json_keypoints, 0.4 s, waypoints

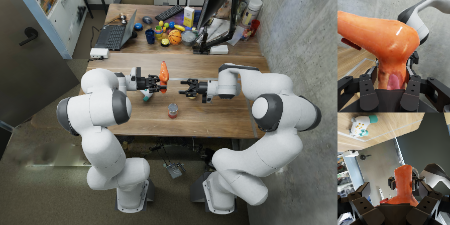R 512 -22 259, 13 98 -13, -95 16 29, 85. L 511 78 290, 9 -99 -12, -97 -12 23, 49. Camera -125 44 1156, 46 0 -89, 1 -100 1
{"right": {"points": [497.2, -139.9, 273.8, 561.7, -30.0, 243.7, 462.7, -13.6, 273.7]}, "left": {"points": [500.6, 196.4, 305.1, 478.1, 73.8, 298.0, 544.7, 81.9, 282.3]}}

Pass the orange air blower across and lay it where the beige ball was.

{"right": {"points": [473.5, -145.2, 269.9, 535.4, -32.5, 245.0, 435.1, -20.0, 273.7]}, "left": {"points": [492.9, 181.8, 290.2, 491.0, 61.1, 283.6, 518.8, 64.6, 276.0]}}
